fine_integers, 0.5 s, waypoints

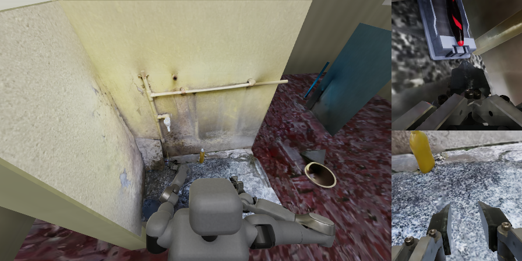R 421 -213 253, 79 14 -59, 16 -99 -1, 32. L 731 310 16, 64 56 -52, 74 -28 62, 0. Camera -127 62 1368, 70 -2 -72, -1 -100 1
42059,-21314,25266,-27247,-2120,-13744,3162,73117,30996,1576,19583,18633,15117,0

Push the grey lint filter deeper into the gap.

42059,-21320,25263,-27244,-2121,-13746,3184,72251,34887,1494,19592,18696,15120,0
